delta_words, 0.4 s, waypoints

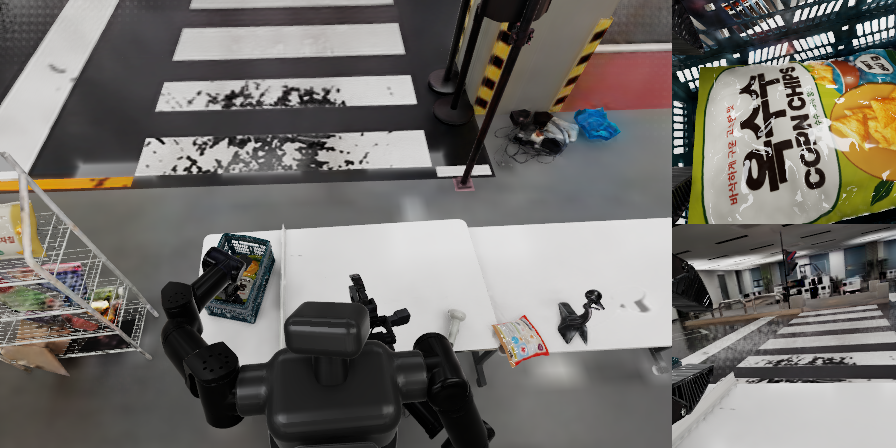R 46 1242 600, -28 28 92, -6 95 -30, 46. L -457 1448 628, -34 94 10, 84 35 -42, 93. Camera 1524, -1 83 56, 100 1 0

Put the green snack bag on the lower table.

R right 0 tipaway 0 close 1 L right 12 up 38 away 51 tipaway 3 cw 25 tipright 3 open 1
